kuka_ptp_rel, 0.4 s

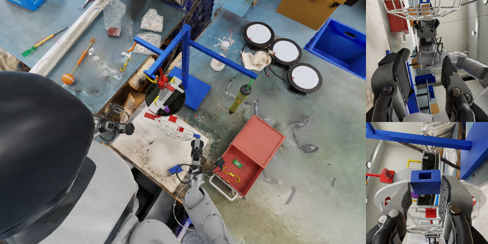R joints -45 -19 -8 -115 28 -40 -41, 372 -169 177, 86 51 8, 12 -4 -99, 32. L joints 119 -66 -88 -104 -24 -35 -55, 239 130 145, 49 -87 11, -13 5 99, 34. Camera 190 -218 992, 25 18 -95, 58 -81 0

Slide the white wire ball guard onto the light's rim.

R: PTP_REL {A1 3.27, A2 2.52, A3 -0.75, A4 2.33, A5 6.90, A6 -3.71, A7 14.20}
R: GRIP(0.0)
L: GRIP(33.9)
